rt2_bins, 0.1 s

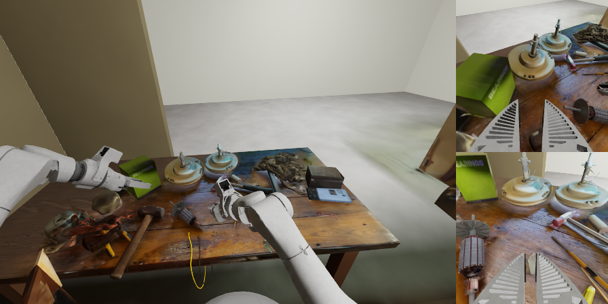R 433 90 24, 66 39 -64, 52 -86 0, 19. L 470 370 132, 61 -35 -71, -50 -87 0, 47. Base. Camera -119 24 595, 87 0 -49, -3 -100 -4

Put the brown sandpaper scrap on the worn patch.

0 129 128 138 130 124 128 219 128 128 128 128 128 128 154 128 128 128
